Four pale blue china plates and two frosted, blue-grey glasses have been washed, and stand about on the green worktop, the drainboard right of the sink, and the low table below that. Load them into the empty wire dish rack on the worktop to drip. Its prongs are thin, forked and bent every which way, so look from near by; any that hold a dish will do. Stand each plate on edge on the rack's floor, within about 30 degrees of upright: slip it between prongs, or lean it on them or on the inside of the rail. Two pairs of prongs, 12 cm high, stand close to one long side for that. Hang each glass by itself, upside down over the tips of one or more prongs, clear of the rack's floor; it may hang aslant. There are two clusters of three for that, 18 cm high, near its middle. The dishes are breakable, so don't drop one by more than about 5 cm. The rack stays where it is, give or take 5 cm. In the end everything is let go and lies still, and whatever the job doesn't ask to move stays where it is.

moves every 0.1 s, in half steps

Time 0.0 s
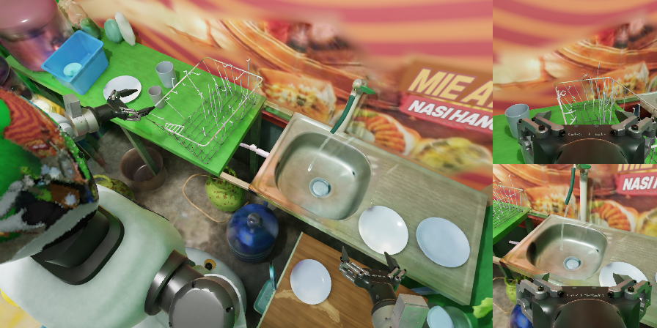C562 R570679285511558581599498488102e495641164 L411679410568529568570500429102e322685282

L487502513503496498500e510508493
L452512547510484490500e536528478
L415536577516472482500e569548463
L397568580518468480500e593560456
L406594561515470483500e603558459
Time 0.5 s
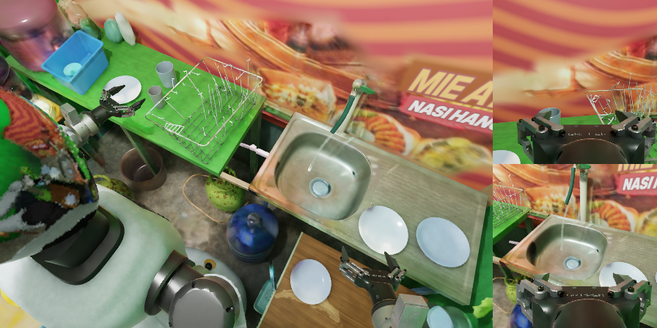C562 R570679285511558581599498488102e495641164 L395685423556511582582501443102e334693275

L435598537511476488500e594546468
L467574515504486492500e564528481
L489536505501494497500e527512494
L497508502
hold
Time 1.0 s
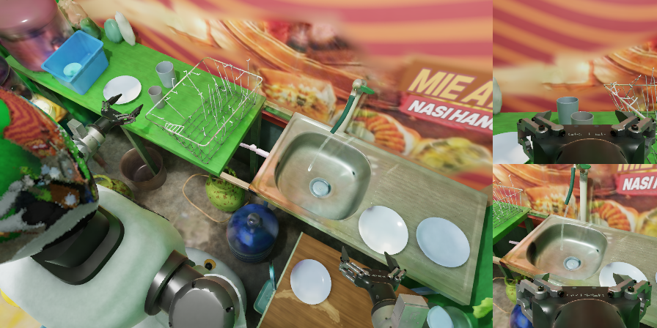C562 R570679285511558581599498488102e495641164 L389697427549506587587500451102e346698271

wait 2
R502504499502502503500e500502500
R504516495505506511500e498506501
R509536489510510525500e498512501
R515556480515516536500e498518504
R519576475518522544500e495524503
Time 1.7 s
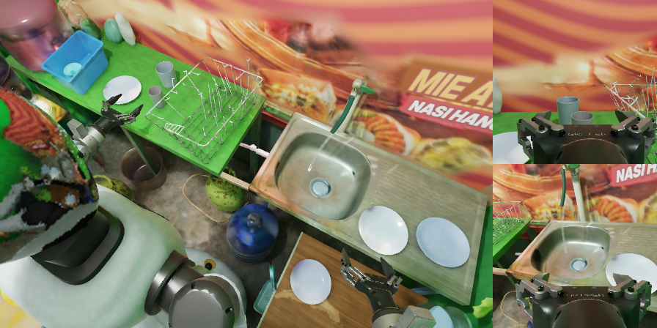C562 R571687283506552585596519481102e495644165 L389697427549506587587500451102e346698271

R519596468520528551500e493528504
R518616459520532559500e493532507
R513636452520536561500e493536507
R506652445518540563500e494536509
R494668438514542563500e492538510
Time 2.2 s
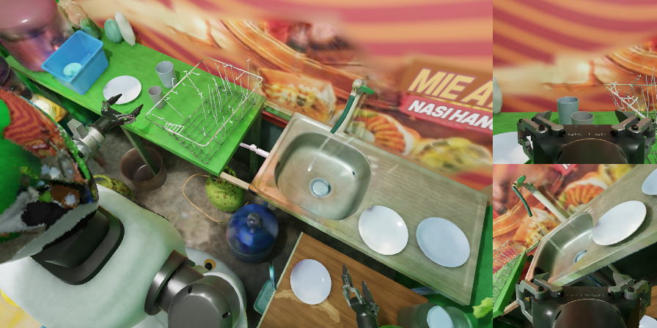C562 R573719273510539592564568465102e493652167 L389697427549506587587500451102e346698271

R481680433508540562500e496538512
R467682430506540559500e497538514
R455680427503538554500e497536514
R441674424497534548500e496534512
R439656428493530543500e496530512
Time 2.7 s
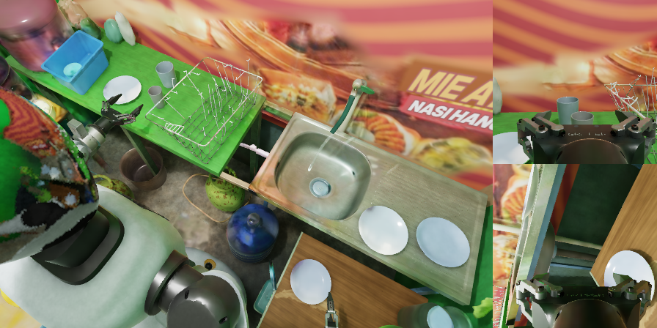C562 R563762256521542588512588455102e493660170 L389697427549506587587500451102e346698271

R438634433493526536500e498526511
R445610443492520527500e500522510
R455582455494514519500e498516508
R474546472496508512500e499510506
R489520488499504506500e499504503
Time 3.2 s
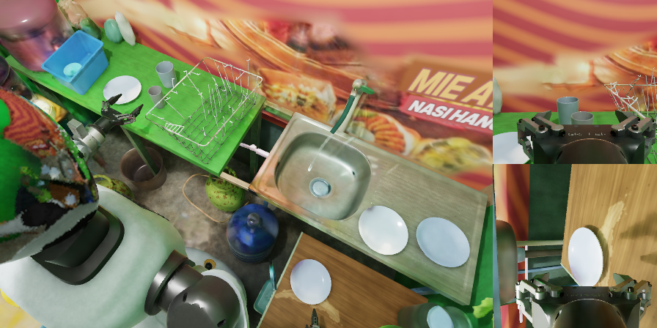C562 R552782245524550583489586451102e492665171 L389697427549506587587500451102e346698271

R499504498
hold
hold
hold
R499512503500500500460
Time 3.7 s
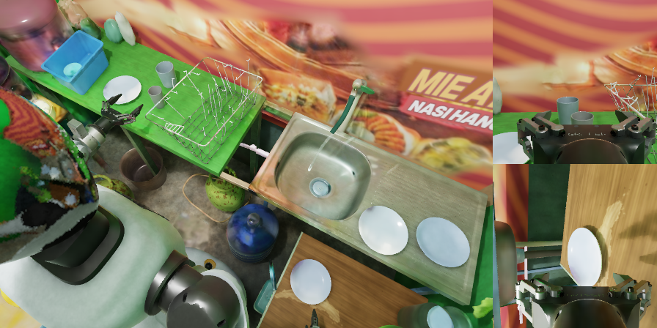C562 R552783245524550583489586451098e493665172 L389697427549506587587500451102e346698271

R499524506500500500460
R500528507500500500460
R500528507500500500460
R500528507500500500460e517518515
R499528506500500500469e519516514
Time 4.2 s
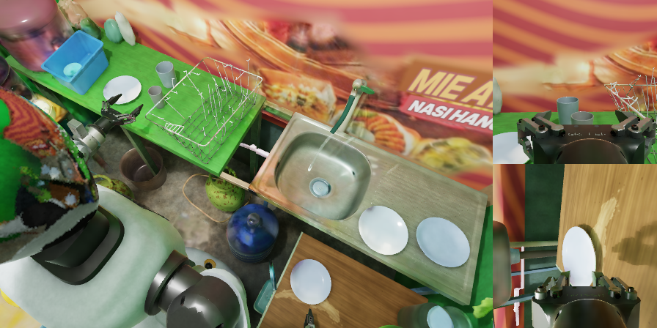C562 R552789247524550583489587451029e494671175 L389697427549506587587500451102e346698271

R500528507498500501485
R502528511
R502528513
R500520507
R503518508
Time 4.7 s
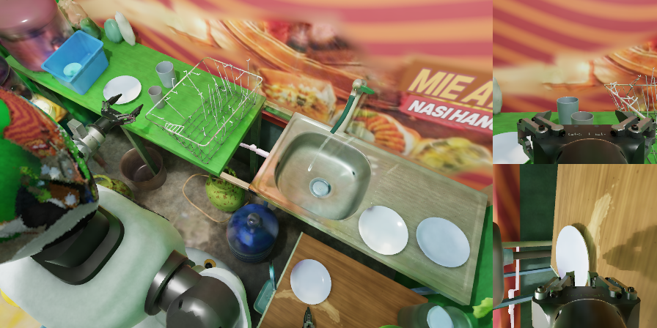C562 R552795250524550583489586451020e496675179 L389697427549506587587500451102e346698271

R503522512e516516516
R502524518e515520519
R502518513
R505516514
R504520517
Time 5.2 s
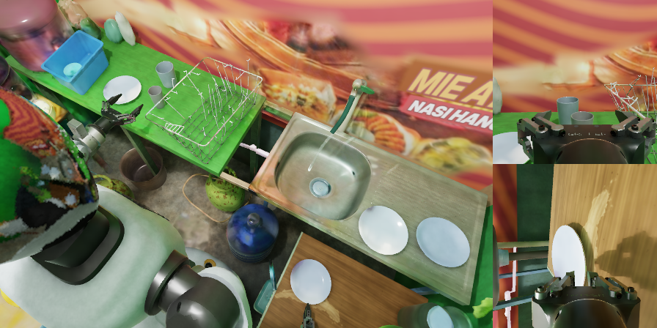C562 R553799253524550583489586451020e498679182 L389697427549506587587500451102e346698271

R504520519
R505516521
R504514524
R504510519
R504508519e514506510
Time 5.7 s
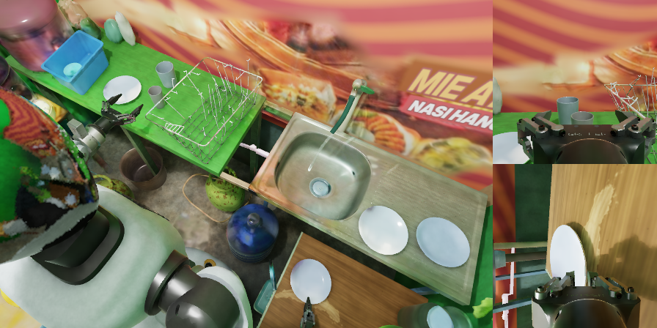C562 R554802259524550583488586451020e499683185 L389697427549506587587500451102e346698271

R505510521e515508512
R504508517
R503502508499498498480
R501502502499500498480
R501500502500500500488
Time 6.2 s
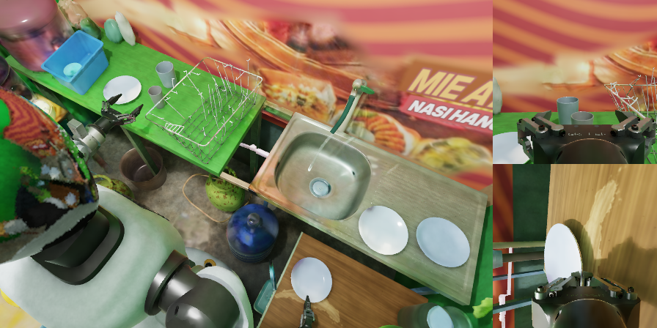C562 R555804261524551583489586450006e500683186 L389697427549506587587500451102e346698271

R501498502502500499495
R501498502502500499495
R501498502500500500495
R501468502
R501434502
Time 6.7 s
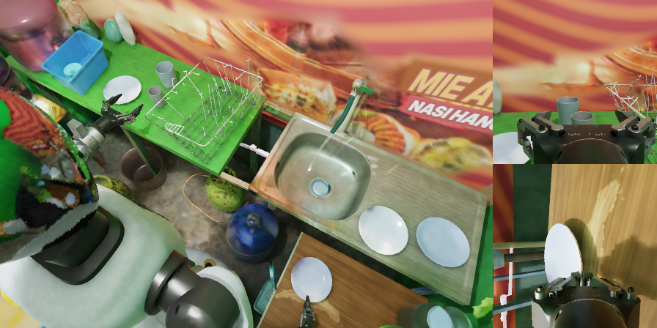C562 R555800261524551582488586450006e501680184 L389697427549506587587500451102e346698271

R502400503502488492495
R499382506503478486495
R499376506504472481495
R496378505503468479495
R495380503501466477495
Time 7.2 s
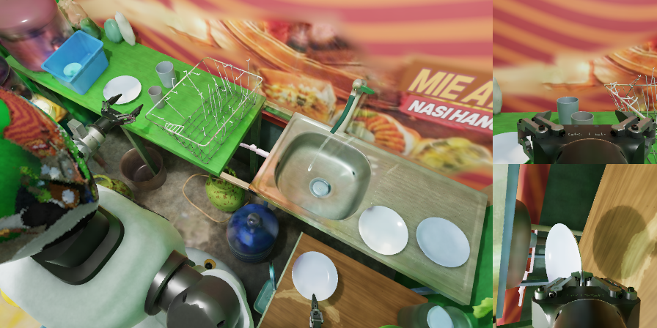C562 R555772261514547587511587451006e507658173 L389697427549506587587500451102e346698271

R498378504503466476495
R490382517503466476495
R484386526503466476495
R477392547504468478495
R473400560505468475495
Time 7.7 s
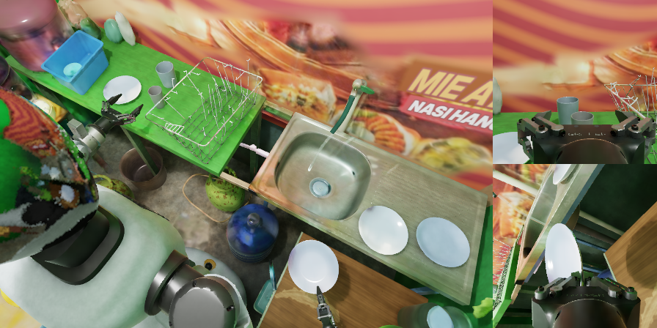C562 R553744267498544590542582461006e515636170 L389697427549506587587500451102e346698271

R468410577505468475495
R469418586506468477495
R471420597508468476495
R476424596508468476495e512504507
R480424598508468476495e517512510
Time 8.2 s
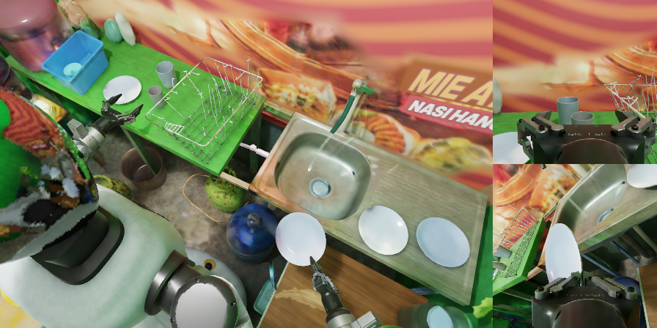C562 R546725289482543589567571479006e519630172 L389697427549506587587500451102e346698271

R488422600509470474495
R492422602508468473495
R494424601508468473495
R499424602511468473495
R503426600509470474495
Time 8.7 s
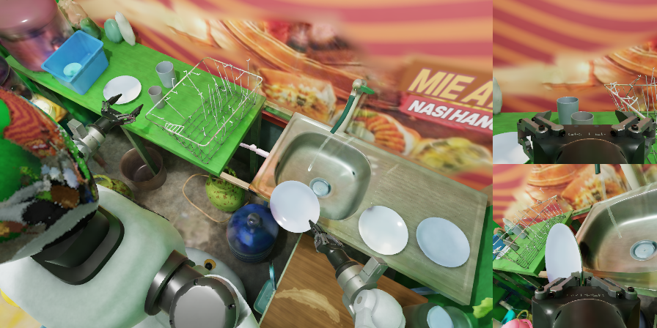C562 R545707314468543584584554504006e530632179 L389697427549506587587500451102e346698271

R504454560506482484495
R507482522503494493495
R504502499
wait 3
R502498503e504500502
R502496513498494494495e513496513
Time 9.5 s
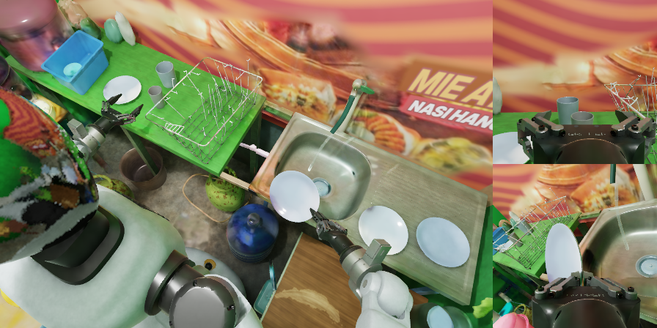C562 R545703320465544583586549510006e536631185 L389697427549506587587500451102e346698271

R503492529498486487495e532492529
R501486548499480481495e547488548
R499482563499474477495e557486563
R495478578498470472495e566482579
R490466596501466466495e570478595
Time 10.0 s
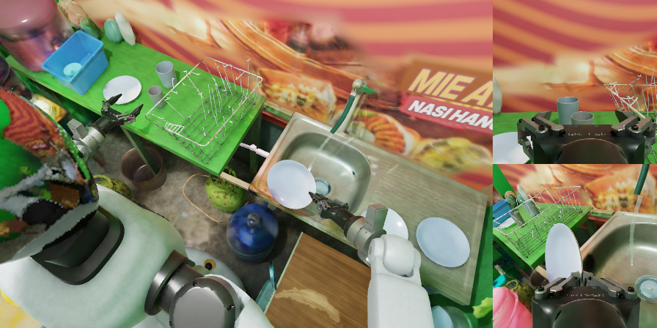C562 R545698335458553574590532529006e549628199 L389697427549506587587500451102e346698271

R480460610501462463495e568474611
R466454625504460463495e565472628
R454442635507458461495e557468640
R435434643511458459495e545466651
R415424649514458459495e531464660
